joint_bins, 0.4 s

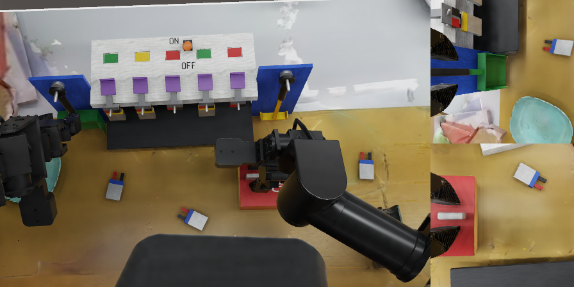R joints -15 -31 54 -114 47 58 77, 310 -95 80, 1 20 -98, 100 -2 0, 29. L joints -4 69 -20 -128 -73 -37 -59, 401 281 232, 53 1 -85, -2 100 0, 33. Camera 96 1 1104, 27 -1 -96, -4 -100 0

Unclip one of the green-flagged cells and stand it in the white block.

126 126 129 122 131 133 135 73 128 128 128 128 128 128 127 82
